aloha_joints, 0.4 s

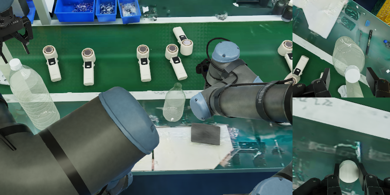R joints -60 -97 -134 -38 90 15, 409 -198 24, 0 1 -100, 25 -97 0, 30. L joints -53 -77 -96 -101 91 183, 379 408 366, -5 -2 -100, -55 84 1, 58. Camera -199 57 985, 57 -1 -82, -3 -100 0
[-0.925, -1.340, -1.669, -1.757, 1.586, 3.199, 0.66, -1.050, -1.689, -2.347, -0.671, 1.574, 0.256, 0.35]

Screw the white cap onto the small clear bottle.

[-1.149, -1.527, -1.513, -2.115, 1.541, 2.553, 0.66, -1.086, -1.471, -2.460, -0.484, 1.668, 0.163, 0.00]
